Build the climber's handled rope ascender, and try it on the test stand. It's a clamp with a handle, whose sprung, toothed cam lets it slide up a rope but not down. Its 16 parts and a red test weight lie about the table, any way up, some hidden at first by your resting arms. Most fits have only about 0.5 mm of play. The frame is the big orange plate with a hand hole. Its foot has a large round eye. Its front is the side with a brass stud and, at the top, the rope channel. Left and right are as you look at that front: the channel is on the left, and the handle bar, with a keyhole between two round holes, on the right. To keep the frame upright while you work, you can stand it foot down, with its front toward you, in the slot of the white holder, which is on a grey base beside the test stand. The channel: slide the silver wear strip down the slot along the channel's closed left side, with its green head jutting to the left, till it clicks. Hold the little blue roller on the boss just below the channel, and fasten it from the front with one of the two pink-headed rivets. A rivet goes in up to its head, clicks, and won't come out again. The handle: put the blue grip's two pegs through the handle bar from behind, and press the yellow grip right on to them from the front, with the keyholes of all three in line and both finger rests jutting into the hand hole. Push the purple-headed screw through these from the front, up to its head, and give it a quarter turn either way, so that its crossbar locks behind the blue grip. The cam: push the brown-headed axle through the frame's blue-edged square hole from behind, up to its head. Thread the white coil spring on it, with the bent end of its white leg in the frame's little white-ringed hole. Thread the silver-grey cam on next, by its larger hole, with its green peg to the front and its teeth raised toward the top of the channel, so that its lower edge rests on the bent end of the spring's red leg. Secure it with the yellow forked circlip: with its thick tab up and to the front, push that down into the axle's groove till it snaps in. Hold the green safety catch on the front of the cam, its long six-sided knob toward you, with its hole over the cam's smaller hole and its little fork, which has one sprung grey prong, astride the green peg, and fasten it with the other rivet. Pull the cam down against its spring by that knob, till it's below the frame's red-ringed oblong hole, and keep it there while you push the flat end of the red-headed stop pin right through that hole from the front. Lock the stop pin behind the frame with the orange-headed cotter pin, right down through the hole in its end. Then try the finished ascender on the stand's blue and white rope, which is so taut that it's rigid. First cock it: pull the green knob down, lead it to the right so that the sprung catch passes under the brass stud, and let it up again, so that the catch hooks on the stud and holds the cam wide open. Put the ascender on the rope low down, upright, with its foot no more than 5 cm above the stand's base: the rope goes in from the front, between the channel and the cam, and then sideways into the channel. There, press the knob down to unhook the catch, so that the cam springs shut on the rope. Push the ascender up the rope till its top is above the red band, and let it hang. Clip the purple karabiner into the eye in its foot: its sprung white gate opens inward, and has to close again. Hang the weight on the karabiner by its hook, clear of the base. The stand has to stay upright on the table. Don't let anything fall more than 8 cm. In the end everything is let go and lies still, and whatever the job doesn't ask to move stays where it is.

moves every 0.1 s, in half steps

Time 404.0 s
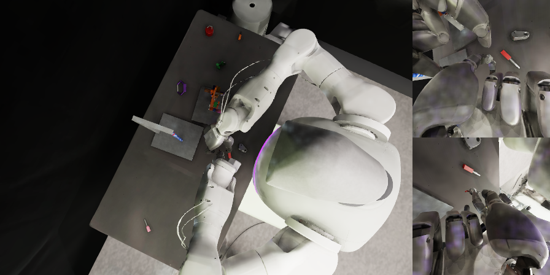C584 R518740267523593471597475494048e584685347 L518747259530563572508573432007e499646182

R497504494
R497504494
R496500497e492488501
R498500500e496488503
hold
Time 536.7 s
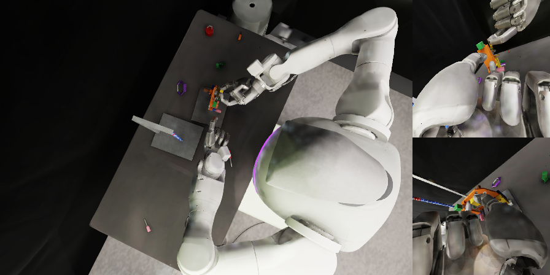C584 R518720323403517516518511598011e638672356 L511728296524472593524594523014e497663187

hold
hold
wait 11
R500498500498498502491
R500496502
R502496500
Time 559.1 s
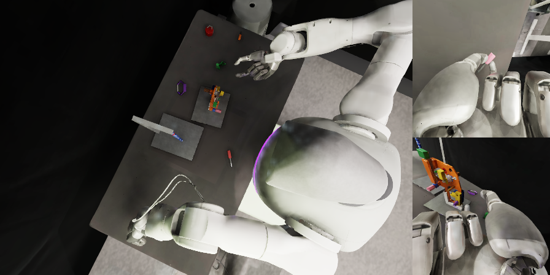C584 R536727347404512475477416549044e649659353 L434758179518586452408497461010e500651213

R497522538544480500500e491510505
R497520538542480500500e491508505
R497520538542480500500e491508505
R499518538542482500500e491508505
R497516538541482497500e492506503
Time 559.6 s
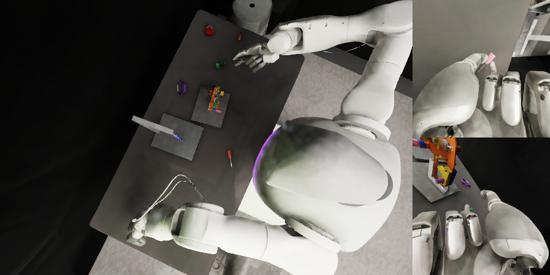C584 R536734358410525465471405506044e646661354 L434758179518586452408497461010e500651213

R497514538541482497500e489506505
R497510538539484497500e492504503
R497508538535484497500e492504503
R498506534533486496500e492502503
R496504530531488496500e492502503
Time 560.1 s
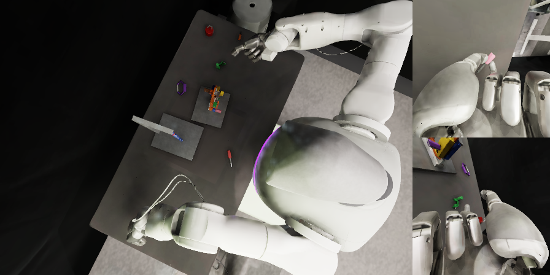C584 R536737369416541464469410468044e644663355 L434758179518586452408497461010e500651213

R496504530527488497500e492500503
R499502526523490497500e494500503
R497500522519492496500e494498503
R498500518514494498500e494498503
R498500512510494499500e496498501
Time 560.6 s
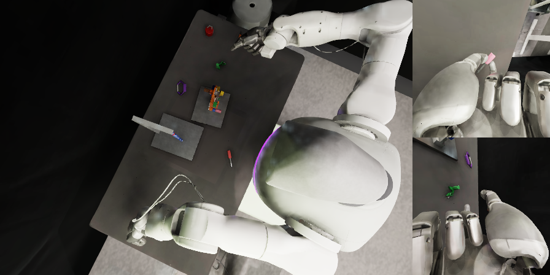C584 R536738375420550466470418450044e642663355 L434758179518586452408497461010e500651213

R499498508506496501500e498498502
R498498502e498498500
hold
hold
hold
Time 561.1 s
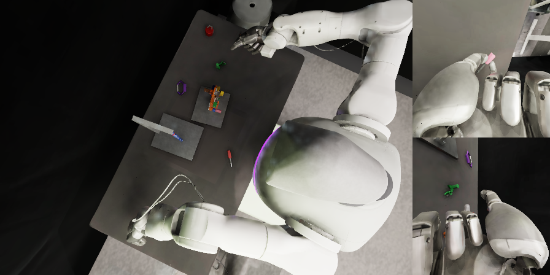C584 R536738376421550466471419449044e642663356 L434758179518586452408497461010e500651213

hold
Re498500500
R497502496504496499500e496500501
R491502491508488499500e494502503
R488504486510484499500e489504505
R484506482514480498500e487504504
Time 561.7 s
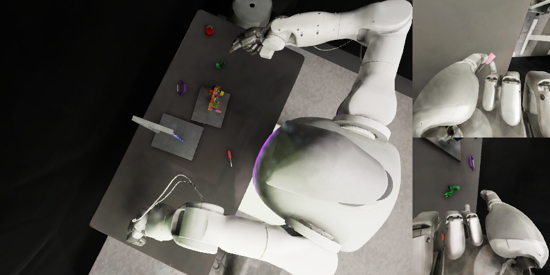C584 R534739374425554462476423440044e640663356 L434758179518586452408497461010e500651213

R481508475516474498500e483504506
R480510471518468498500e481504506
R480512469523464497500e477504507
R480516465525462495500e475506507
R481518463525458495500e473506507
